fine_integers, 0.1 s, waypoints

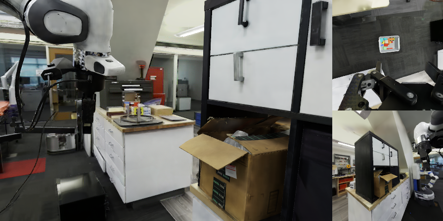R 344 170 335, -5 27 -96, 20 94 26, 88. Camera 251 -452 475, 49 86 -15, 87 -49 2
34417,16960,33486,-2990,-30226,-4146,8796

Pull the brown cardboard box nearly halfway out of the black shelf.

41164,10065,31664,-7041,-30555,-9107,8796
